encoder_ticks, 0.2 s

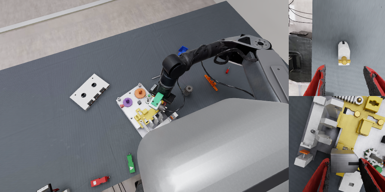R joints 33 150 -61 1 -75 -34, 339 -74 140, -17 26 -95, 84 54 -1, 33. L joints -4 79 -42 27 60 -141, 161 474 66, 0 0 -100, 100 10 0, 43. Camera 169 76 773, 34 -15 -93, -40 -91 0
2424,3752,1359,2058,1194,1659,33,2006,2948,1574,2351,2731,444,43

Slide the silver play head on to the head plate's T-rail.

2392,3794,1290,2010,1221,1719,0,2006,2948,1574,2351,2731,444,44
